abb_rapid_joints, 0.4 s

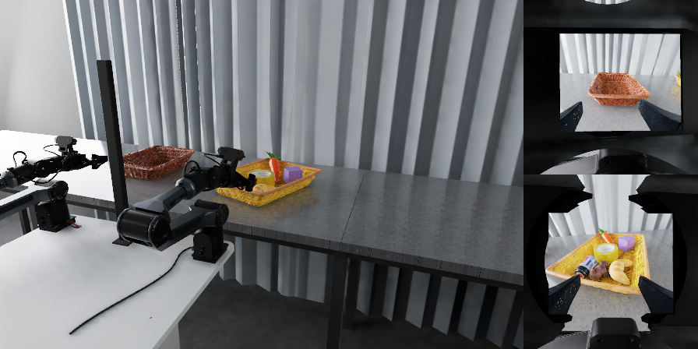R joints -5 10 -6 -3 21 6, 186 -315 114, 95 -8 -29, -11 -99 -9, 100. L joints -5 1 1 -2 10 -2, 185 276 129, 99 -7 -9, -6 -100 4, 100. Camera -857 -723 493, 91 29 -31, 31 -95 1
T_ROB_R: MoveAbsJ [-4.6,10.1,-6.3,-3.2,20.6,6.3], vmax, fine, tool0;
T_ROB_R: g_MoveTo 99.8;
T_ROB_L: MoveAbsJ [-4.9,1.0,0.5,-1.9,10.3,-2.2], vmax, fine, tool0;
T_ROB_L: g_MoveTo 99.8;

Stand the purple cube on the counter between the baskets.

T_ROB_R: MoveAbsJ [-5.3,30.1,-22.5,-6.5,27.5,16.6], vmax, fine, tool0;
T_ROB_R: g_MoveTo 92.7;
